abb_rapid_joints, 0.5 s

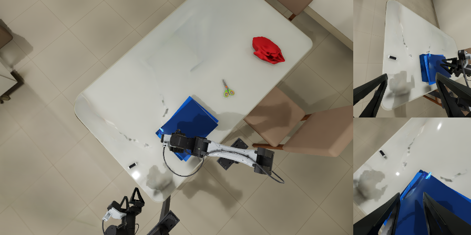R joints 32 87 63 -29 -5 -5, 331 -86 188, 46 39 -80, 62 -78 -2, 46. L joints -5 57 54 -41 23 -23, 282 221 278, 63 -44 -64, -6 -85 52, 97. Camera 313 -114 1086, 10 -10 -99, -70 -71 0
T_ROB_R: MoveAbsJ [32.2,87.3,63.0,-29.2,-4.9,-4.7], vmax, fine, tool0;
T_ROB_R: g_MoveTo 45.8;
T_ROB_L: MoveAbsJ [-4.6,56.9,54.3,-41.1,22.5,-22.6], vmax, fine, tool0;
T_ROB_L: g_MoveTo 96.8;

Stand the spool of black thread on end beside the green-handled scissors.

T_ROB_R: MoveAbsJ [39.1,99.9,67.7,-17.1,-9.2,-7.4], vmax, fine, tool0;
T_ROB_R: g_MoveTo 45.5;
T_ROB_L: MoveAbsJ [4.6,64.3,76.2,-67.7,11.9,-3.7], vmax, fine, tool0;
T_ROB_L: g_MoveTo 98.1;
